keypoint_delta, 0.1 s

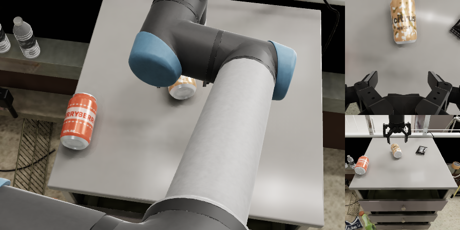R 18 755 496, 0 100 0, 100 0 3, 85. Camera 909, 0 87 49, 100 0 0

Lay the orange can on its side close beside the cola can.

R501528537502500489500499512
